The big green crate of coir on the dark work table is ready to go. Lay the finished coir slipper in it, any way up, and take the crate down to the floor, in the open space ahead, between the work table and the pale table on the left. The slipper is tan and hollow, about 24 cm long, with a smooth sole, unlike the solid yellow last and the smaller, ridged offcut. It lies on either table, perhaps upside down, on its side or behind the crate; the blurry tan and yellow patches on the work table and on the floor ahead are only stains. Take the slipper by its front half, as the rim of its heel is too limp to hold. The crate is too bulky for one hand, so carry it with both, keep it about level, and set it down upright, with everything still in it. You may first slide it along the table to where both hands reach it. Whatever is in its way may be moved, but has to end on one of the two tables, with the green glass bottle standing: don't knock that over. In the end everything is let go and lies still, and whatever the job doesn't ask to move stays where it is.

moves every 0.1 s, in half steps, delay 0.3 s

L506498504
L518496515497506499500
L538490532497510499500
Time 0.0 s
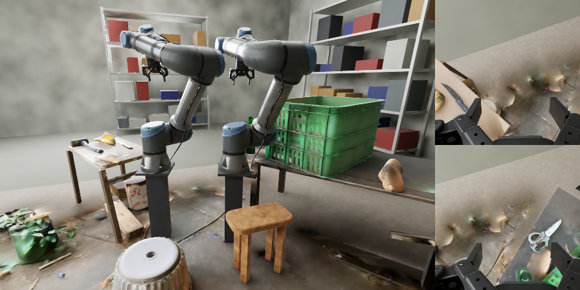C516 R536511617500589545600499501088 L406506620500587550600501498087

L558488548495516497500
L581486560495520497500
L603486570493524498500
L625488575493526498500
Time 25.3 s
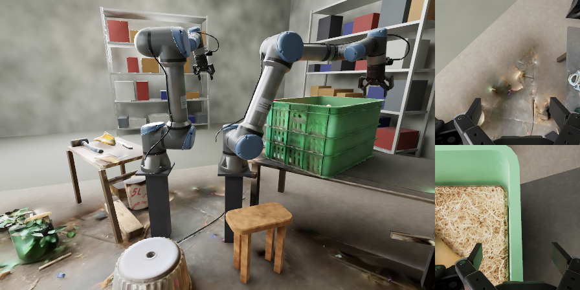C516 R704525553529593524562501422087 L481505649520592535589498455087

L710526453499522503500
L734532430499524503500
L746540403499526503500
L750546376501526502500
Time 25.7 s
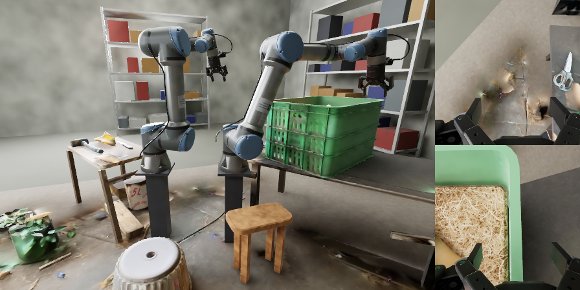C516 R704525553529593524562501422087 L512508644523592531583498444087

L741548354501526502500
L721548340501524502500
L691546337501522502500
L657542348500518500500
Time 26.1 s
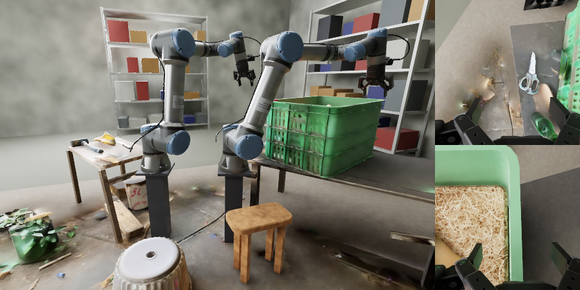C516 R704525553529593524562501422087 L557516623526593527573499432087

L613532377502514499500
L569520421502508499500
L531508465
L508502493
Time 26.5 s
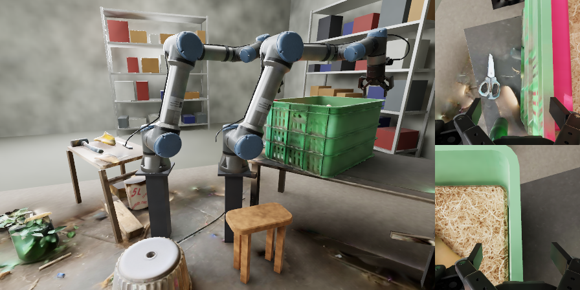C516 R704525553529593524562501422087 L585523598528593524565500424087

hold
hold
hold
R503510501500500500474 L504512501500500500474
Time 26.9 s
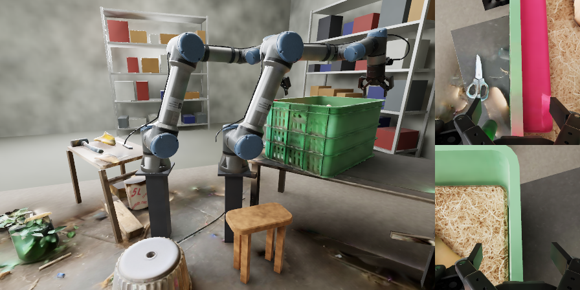C516 R704525553529593524562501422087 L591525591529593524563500422087

R508522504500500500474 L509522503500500500474
R511530507500500500474 L512532505498500501474
R511530509500500500490 L512532505498500501490
R509528510 L510532505
R511528507 L511532507
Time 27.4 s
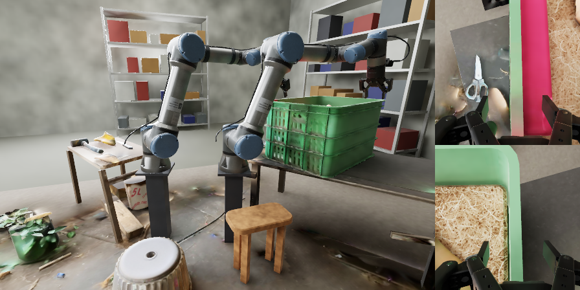C516 R705528553529593524562501422061 L592528592529593524563500422061

R511528507 L511532507
R511530509 L513532506
R506520506 L508522504
R506520506 L508520504
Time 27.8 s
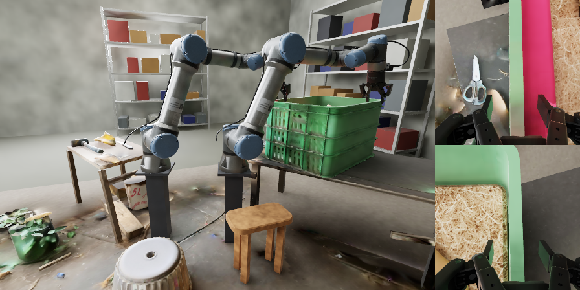C516 R707533555529593524562501422061 L594533593529593523563500422061

R506522506 L505520503
R506522506 L506520504
R504512505498500501460 L503512501500502500460
R501502502498500501460 L501506502500502500460
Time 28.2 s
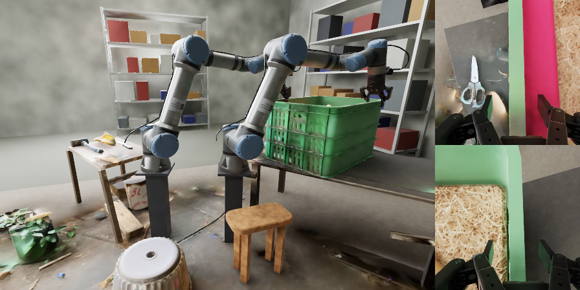C516 R708537556529593524562501422061 L596537594529593523563500422061

R501500502500500500460 L500502500500500500460
R501498502499498498460 L500500500500500500460
R501498502499498498468 L500500500500500500470
R499498498500500500480 L500500500500500500479
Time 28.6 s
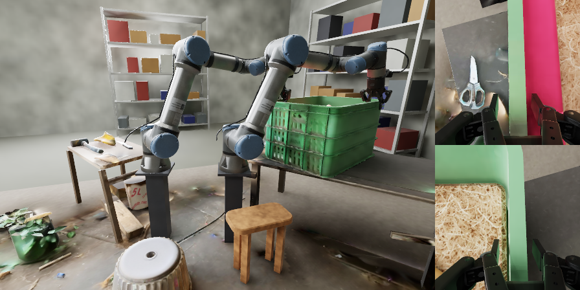C516 R708539556529593523562500422032 L596539594529593523562500422030

R499498498500500500481 L498500501500500500481
R499498498500500500481 L498500501500500500481
R499498498500500500481 L498500501500500500481
hold
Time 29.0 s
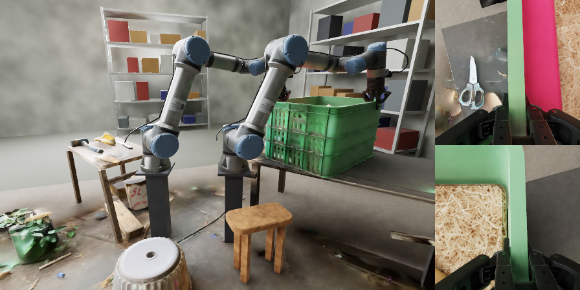C516 R709539557529593523563500422019 L596539594529593523562500422018

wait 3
R499496498 L498498501
R499494498 L498496501
R500488500 L498492501
R500484500 L501486502
R503474501 L501476502
R504466501 L503468501
R503460501 L503462501
R503458501 L501458502
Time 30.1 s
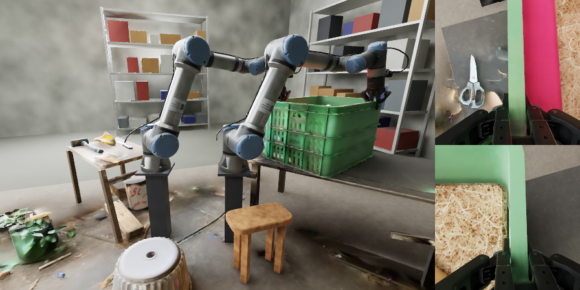C516 R708538556528593523562500422019 L596538594529593522562500422018

R503456501 L501456502
R503454501 L501454502
R503458501 L501458502
R503470501 L501470502
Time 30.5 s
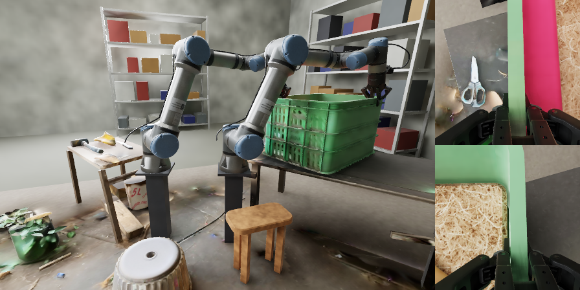C516 R708533556528593523562501422019 L596533594528593522562500422018

R503480501 L501482502
R503488501 L501488502
R503488501 L501488502
R503488501 L501490502
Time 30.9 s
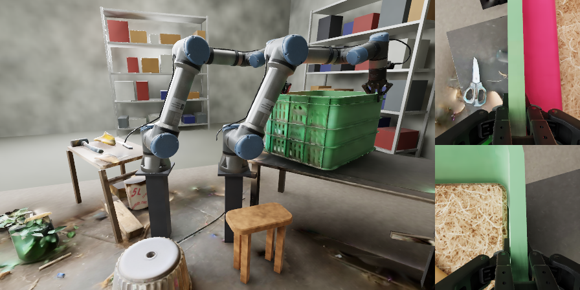C516 R708529556528593523562501422019 L596529594528593522562500422018

R503488501 L500492500
R503488501 L500496500
R503490501
R503492501
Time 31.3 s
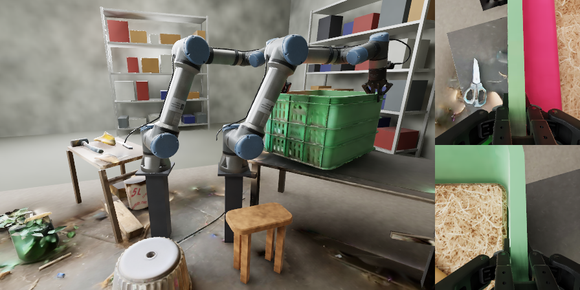C516 R708529556528593523562501422019 L596528594529593523562500422018

R503494501
R503494501
R503494501
R503494501
R503496501
R500498500
hold
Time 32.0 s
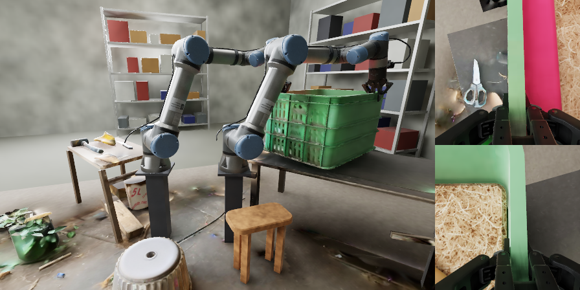C516 R708528556529593523562500422019 L596528594530593523562500422018

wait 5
R506496511 L503502510
R511496522 L509502520
R515498533 L512502530
R515502533 L511506528
R514502531 L511506528501498502490
R514500531 L513506527
R514502531500498500490 L511508528
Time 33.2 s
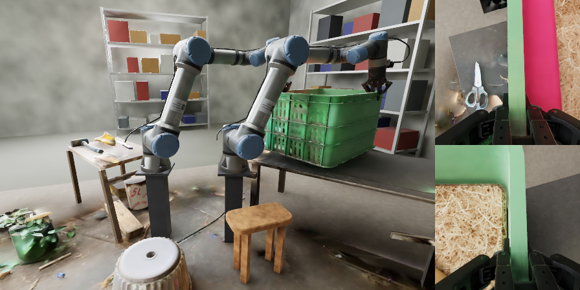C516 R710527561529593523562500422019 L598527598530593523562500422018

R514502531 L511506528
R510502530 L509506527
R508502531 L505506530
R505502534 L503508528498498501490
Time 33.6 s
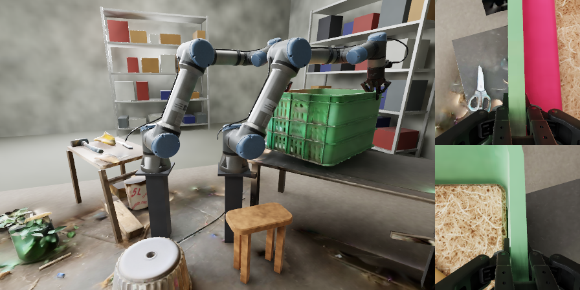C516 R712527566529593524563500422019 L600527602529593524563500422018

R507502535500498500490 L503508528
R507500534 L503506528
R507502534 L503506528
R505502534 L504506530
